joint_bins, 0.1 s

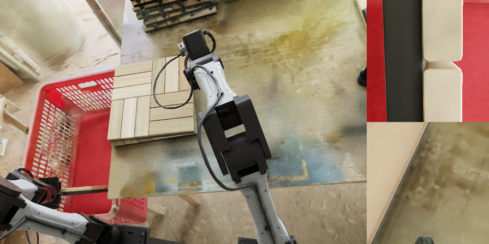R joints 23 129 101 -29 -5 -8, 512 6 72, 47 29 -83, 53 -85 0, 0. L joints 67 103 30 9 0 -34, 125 522 -47, 17 40 -90, 96 13 25, 24. Camera -4 -213 857, 39 29 -88, 12 -96 -26

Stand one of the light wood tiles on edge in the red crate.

128 128 127 129 128 128 0 129 130 129 131 129 128 0
